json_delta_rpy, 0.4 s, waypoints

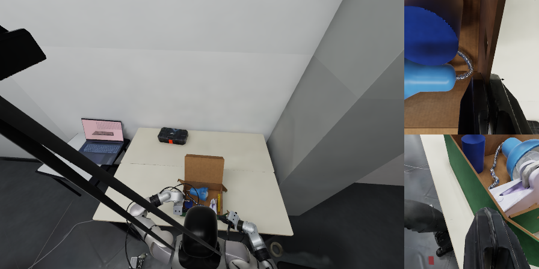R 181 -103 89, 36 87 -35, 92 -39 -3, 0. L 283 126 89, 35 0 -94, 4 100 1, 2. Camera -79 -15 1034, 69 4 -72, 5 -100 0

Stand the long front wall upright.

{"right": {"position": {"x": -25.4, "y": 1.0, "z": 10.1}, "rotation": {"roll": -0.1, "pitch": -1.1, "yaw": -0.4}}, "left": {"position": {"x": -0.1, "y": 0.0, "z": 0.0}, "grip": 0.00}}
